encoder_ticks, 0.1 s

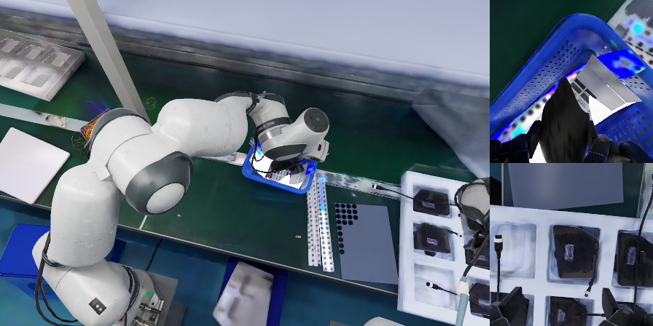R joints -16 -15 -12 -149 -4 134 -118, 374 -552 202, 1 0 -100, 100 6 1, 89. L joints -28 31 -12 -105 28 134 -8, 534 -20 103, 17 15 -97, -75 -62 -23, 57. Camera -25 -12 1076, 47 12 -88, 24 -97 0
1869,1874,1915,352,1998,3576,706,89,1731,2401,1907,855,2362,3574,1953,57

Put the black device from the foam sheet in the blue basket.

1869,1874,1915,352,1998,3576,706,89,1730,2410,1910,857,2365,3583,1949,17
